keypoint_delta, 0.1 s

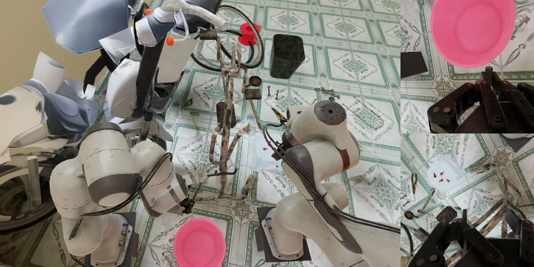R 315 742 395, 3 97 24, -70 19 -69, 66. L -49 1164 269, 31 91 -29, -86 40 31, 12. Camera 1424, 1 85 53, 100 -1 0

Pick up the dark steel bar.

R458506465497501500531503484 L520461493529484479501488479
